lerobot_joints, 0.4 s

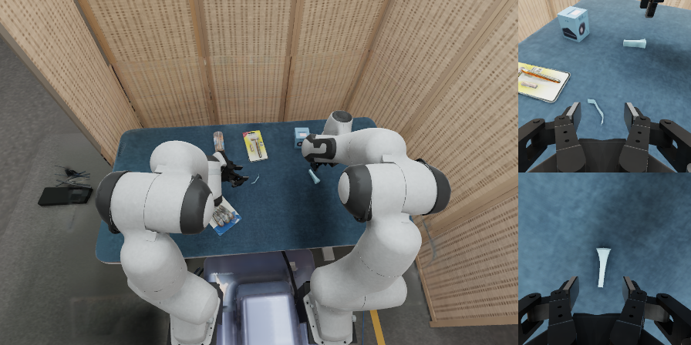R joints -1 13 -1 -131 0 145 100, 537 -270 127, 2 0 -100, -54 84 -1, 50. L joints -26 7 16 -145 -101 139 98, 487 80 143, 37 -69 -62, -88 -47 0, 50. Camera -109 41 1140, 51 -3 -86, -1 -100 3
{"right_j1.pos": -1.4, "right_j2.pos": 12.6, "right_j3.pos": -0.6, "right_j4.pos": -131.0, "right_j5.pos": 0.5, "right_j6.pos": 144.8, "right_j7.pos": 99.8, "right_grip.pos": 58, "left_j1.pos": -25.6, "left_j2.pos": 6.6, "left_j3.pos": 16.5, "left_j4.pos": -145.2, "left_j5.pos": -101.2, "left_j6.pos": 139.2, "left_j7.pos": 97.7, "left_grip.pos": 58}

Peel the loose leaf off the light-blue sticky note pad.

{"right_j1.pos": -1.1, "right_j2.pos": 13.0, "right_j3.pos": -1.0, "right_j4.pos": -130.7, "right_j5.pos": 0.3, "right_j6.pos": 143.7, "right_j7.pos": 100.2, "right_grip.pos": 58, "left_j1.pos": -25.5, "left_j2.pos": 6.8, "left_j3.pos": 16.6, "left_j4.pos": -145.3, "left_j5.pos": -101.0, "left_j6.pos": 139.4, "left_j7.pos": 97.7, "left_grip.pos": 59}
